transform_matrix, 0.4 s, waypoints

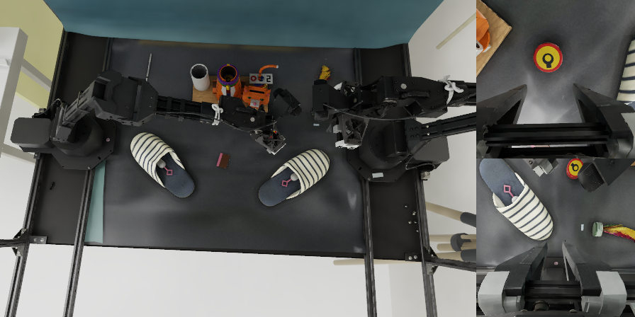R 2 -253 219, 1 24 -97, 100 0 1, 19. L 24 -99 58, 18 -16 -97, -72 -70 -2, 59. Camera -269 -23 943, 23 0 -97, 4 -100 1
right matrix: 0.000 1.000 0.007 0.002 0.970 -0.002 0.244 -0.253 0.244 0.007 -0.970 0.219; gripper: 0.019
left matrix: 0.676 -0.716 0.175 0.024 -0.699 -0.698 -0.155 -0.099 0.233 -0.017 -0.972 0.058; gripper: 0.059

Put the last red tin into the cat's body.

right matrix: 0.000 1.000 0.009 0.002 0.969 -0.003 0.249 -0.254 0.249 0.008 -0.968 0.219; gripper: 0.020
left matrix: 0.675 -0.717 0.176 0.029 -0.691 -0.697 -0.189 -0.104 0.258 0.005 -0.966 0.071; gripper: 0.060
